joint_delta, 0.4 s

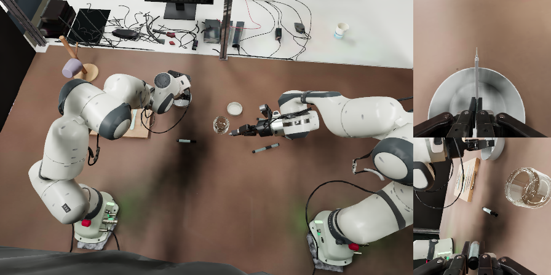R joints 25 11 12 -140 107 133 -73, 362 -76 165, -2 89 -45, 23 -44 -87, 14. L joints -42 37 13 -116 -5 176 -13, 624 219 38, 41 -10 -91, -24 -97 0, 3. Camera -146 23 1168, 43 3 -90, 8 -100 1

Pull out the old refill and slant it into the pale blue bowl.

R500500500500500500500486 L500498500498498500502516
